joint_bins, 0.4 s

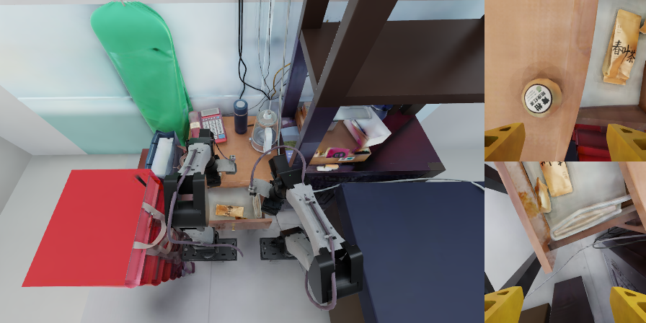R joints 13 61 43 -66 -11 -56, 161 -79 460, 7 22 -97, 94 -34 -1, 60. L joints 0 94 62 -57 8 84, 284 132 427, 3 -12 -99, -99 -11 -1, 56. Camera -95 24 1236, 48 0 -88, -1 -100 0

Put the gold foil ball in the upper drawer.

128 128 128 128 128 128 164 125 139 142 124 123 125 150
